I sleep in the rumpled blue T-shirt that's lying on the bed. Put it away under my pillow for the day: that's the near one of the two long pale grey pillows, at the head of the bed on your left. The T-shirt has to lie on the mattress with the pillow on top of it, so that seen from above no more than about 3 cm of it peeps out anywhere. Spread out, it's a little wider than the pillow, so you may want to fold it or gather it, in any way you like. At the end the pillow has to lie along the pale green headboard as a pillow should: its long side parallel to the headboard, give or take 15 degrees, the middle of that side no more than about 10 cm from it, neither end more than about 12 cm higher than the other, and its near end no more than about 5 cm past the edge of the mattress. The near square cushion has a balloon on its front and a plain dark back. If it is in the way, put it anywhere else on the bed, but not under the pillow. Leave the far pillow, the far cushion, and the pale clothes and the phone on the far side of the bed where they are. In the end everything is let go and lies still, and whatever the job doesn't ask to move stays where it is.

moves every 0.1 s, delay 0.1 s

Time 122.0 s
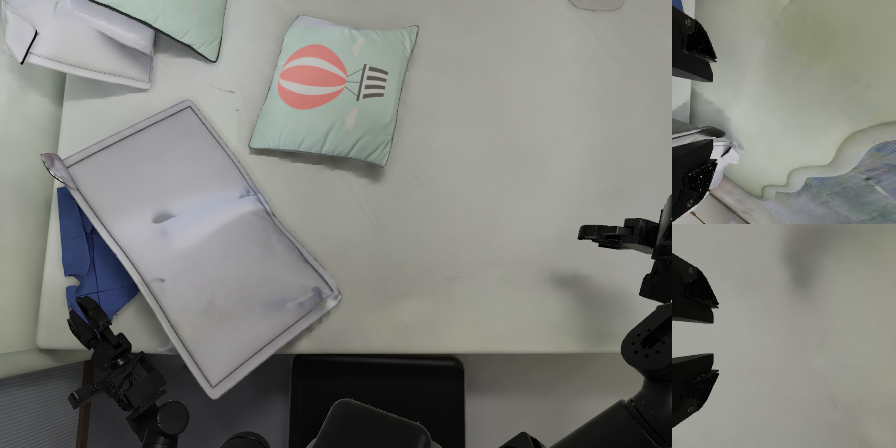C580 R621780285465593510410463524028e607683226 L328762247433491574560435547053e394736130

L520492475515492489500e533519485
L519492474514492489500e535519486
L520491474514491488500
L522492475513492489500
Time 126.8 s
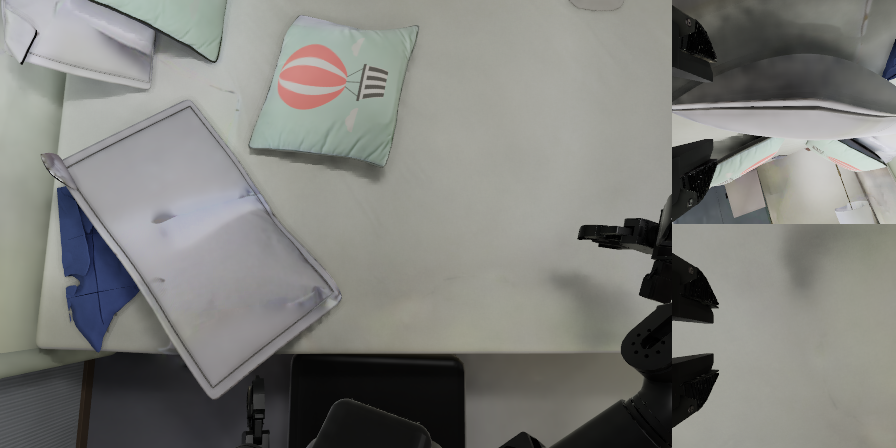C580 R621780285465593510410463524028e607683226 L428794205490532594535413534053e395713118

L502504499500502500500
L501503499
hold
hold
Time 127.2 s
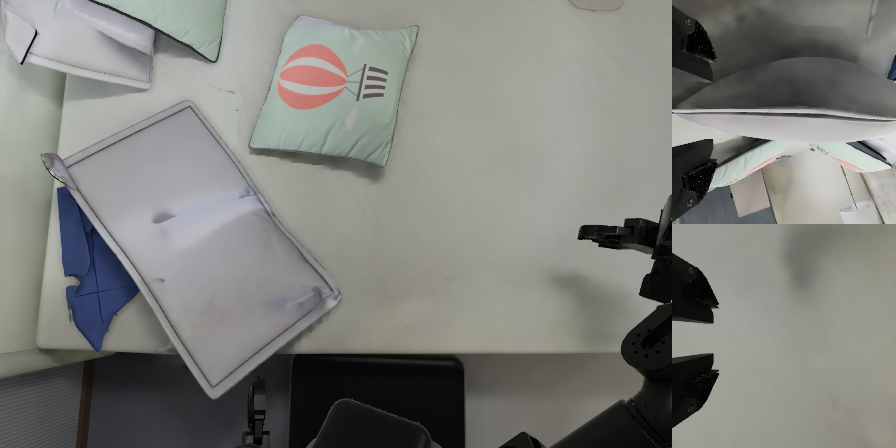C580 R621780285465593510410463524028e607683226 L428795204491533594535413534053e394714119

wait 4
L500504514
L499508524
L499506527502501499500
L499502516
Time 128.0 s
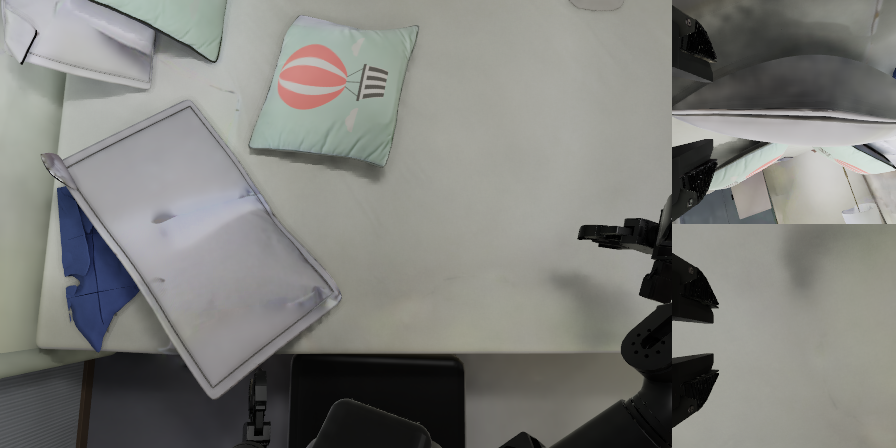C580 R621780285465593510410463524028e607683226 L428797210492533594535413533053e394717120

L499503512
L499505512
L499503513
L500503511
